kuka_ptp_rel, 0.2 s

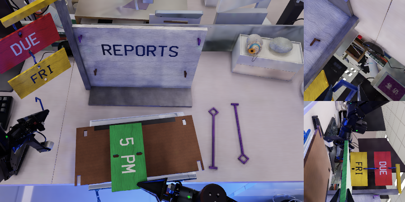R joints 55 57 9 48 -13 -90, 152 -13 190, 37 93 0, 1 0 100, 5. L joints 15 95 40 32 42 156, 433 295 122, 82 -48 -31, 21 76 -62, 28. Camera 6 -6 899, 49 -7 -87, -10 -99 3

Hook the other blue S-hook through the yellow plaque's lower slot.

R: GRIP(0.0)
L: PTP_REL {A1 1.03, A2 15.46, A3 4.70, A4 27.39, A5 10.18, A6 2.07}
L: GRIP(16.7)
